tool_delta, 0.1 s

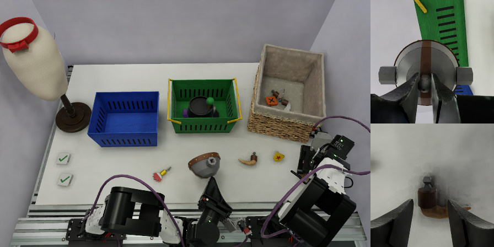R 447 904 366, 12 86 50, 98 -2 -20, 43. L 90 831 288, 46 7 88, -19 98 2, 15. Camera 941, 0 85 53, 100 0 0

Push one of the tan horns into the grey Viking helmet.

R496497512501500500499 L501492505502500497485
